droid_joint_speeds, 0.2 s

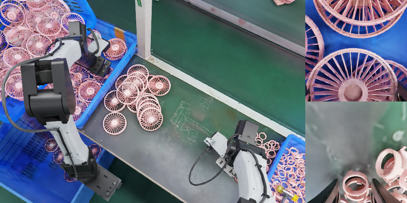R joints 10 98 52 -37 8 -66, 298 -182 22, 14 -12 -98, 96 -24 17, 35. L joints 37 112 73 -35 11 33, 350 433 38, 33 1 -94, 5 -100 1, 88. Camera 49 -15 868, 32 20 -93, 53 -85 0

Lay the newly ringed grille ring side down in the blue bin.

[-0.01, 0.00, -0.02, 0.01, -0.01, -0.01, 0.65, 0.00, -0.01, -0.01, 0.00, 0.00, 0.00, 0.17]
